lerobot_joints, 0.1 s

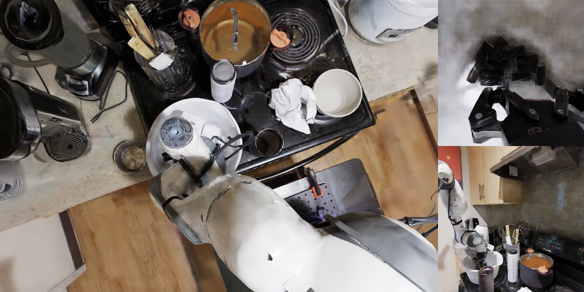R joints 34 21 -4 -137 17 157 13, 422 252 34, -6 9 -99, -2 100 9, 73. Camera 351 167 916, 6 -3 -100, -37 -93 0
{"j1.pos": 34.2, "j2.pos": 20.9, "j3.pos": -4.0, "j4.pos": -137.3, "j5.pos": 17.2, "j6.pos": 156.6, "j7.pos": 12.6, "grip.pos": 86}

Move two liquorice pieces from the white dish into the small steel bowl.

{"j1.pos": 35.0, "j2.pos": 20.7, "j3.pos": -4.2, "j4.pos": -137.5, "j5.pos": 16.6, "j6.pos": 155.9, "j7.pos": 13.9, "grip.pos": 73}
